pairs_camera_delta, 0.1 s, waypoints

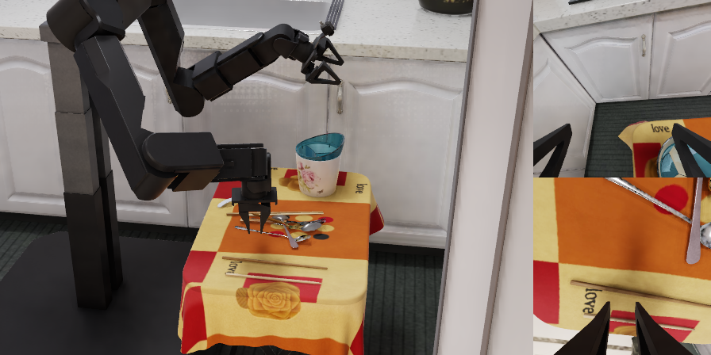R -27 116 1909, 1 89 45, 100 -2 2, 24. L 187 -280 2186, 86 47 20, -14 60 -79, 99. Base. Camera 1052, 0 -89 -46

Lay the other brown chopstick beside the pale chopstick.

R: position x=-24 y=-30 z=+66 rotation rx=+0.3 ry=+33.2 rz=+17.1 grip=+1 | L: position x=+0 y=+0 z=+0 rotation rx=-0.1 ry=-0.2 rz=-0.2
